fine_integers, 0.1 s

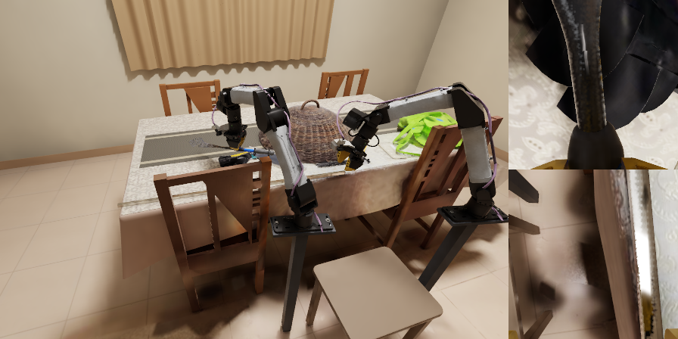R 260 77 79, -4 42 -91, 100 7 -1, 59. L 392 517 109, 6 -5 -100, 87 -48 8, 20. Camera -579 515 662, 82 -6 -57, -8 -100 0
26019,7670,7935,-19021,-20413,-4096,5937,39229,51693,10910,26410,15551,427,1978

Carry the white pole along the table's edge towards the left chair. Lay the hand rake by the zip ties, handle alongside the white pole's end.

26284,4067,12778,-19293,-19146,-5999,6310,39687,51292,11894,27705,13485,395,0
